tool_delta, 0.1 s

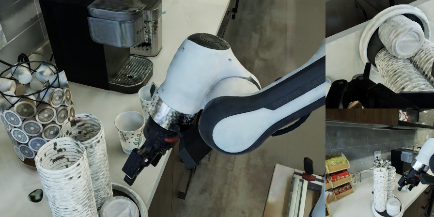R -49 586 442, -38 92 -10, -53 -31 -79, 88. Camera 763, 0 66 75, 100 0 0

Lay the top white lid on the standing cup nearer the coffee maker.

R504526535510493477500
